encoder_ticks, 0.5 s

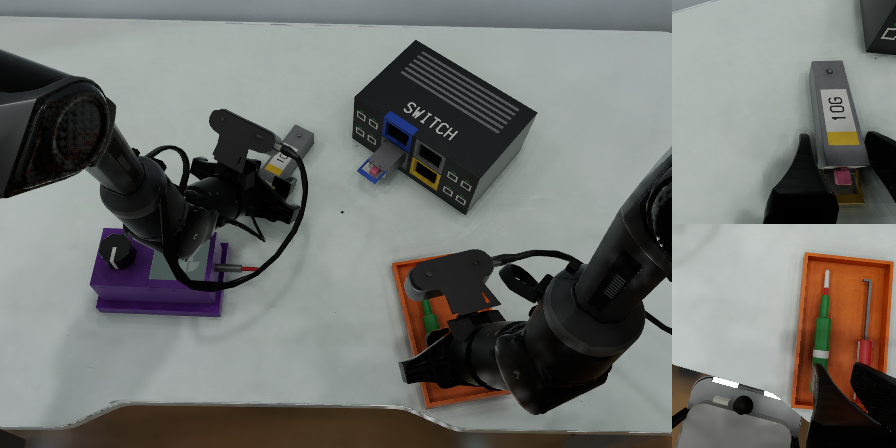R joints 48 121 -24 24 -25 8, 203 -129 65, 35 13 -93, 27 -96 -3, 27. L joints -25 151 -68 4 -41 1, 447 76 16, 66 -38 -65, -50 -86 0, 47. Camera 1 0 707, 48 -1 -88, 0 -100 1
2595,3421,1774,2317,1766,2142,27,1765,3769,1280,2093,1577,2064,47

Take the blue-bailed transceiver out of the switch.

2595,3421,1774,2317,1766,2142,28,1727,3685,1302,2082,1630,2067,48
